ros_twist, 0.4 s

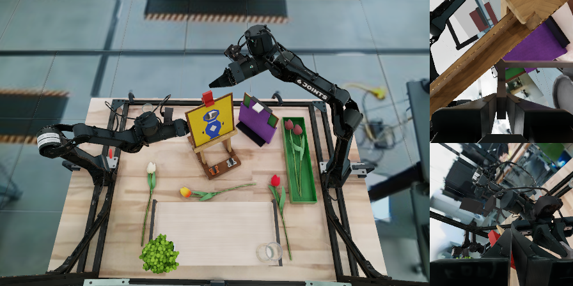R 195 21 379, -35 91 -23, 57 1 -82, 0. L 157 79 200, 33 -94 -7, 43 22 -88, 10. Camera -311 7 1040, 42 1 -91, 1 -100 0

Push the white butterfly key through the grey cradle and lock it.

right_twist: {linear: {x: 0.006, y: -0.048, z: 0.025}, angular: {x: 0.01, y: -0.65, z: -0.01}}
right_gripper: {position: 0.026}
left_twist: {linear: {x: -0.006, y: 0.001, z: 0.002}, angular: {x: 0.00, y: 0.00, z: 0.01}}
left_gripper: {position: 0.000}
